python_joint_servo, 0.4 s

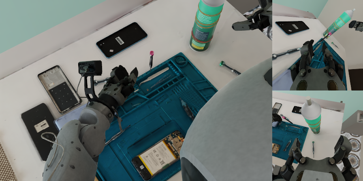R joints -108 -78 125 -133 -51 -28 63, 352 -352 198, 78 20 -59, 24 -97 0, 121. L joints 57 -65 -29 -69 25 -29 4, 434 -30 85, 44 -89 -14, -68 -43 59, 26. Camera 29 236 858, 39 -28 -88, -58 -82 0
right.servo_j([-1.887, -1.368, 2.185, -2.328, -0.883, -0.497, 1.102])
right.gripper.move(0.121)
left.servo_j([0.996, -1.129, -0.504, -1.213, 0.429, -0.504, 0.076])
left.gripper.move(0.026)

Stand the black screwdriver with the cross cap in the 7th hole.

left.servo_j([1.050, -1.042, -0.567, -1.456, 0.177, -0.181, -0.144])
left.gripper.move(0.034)
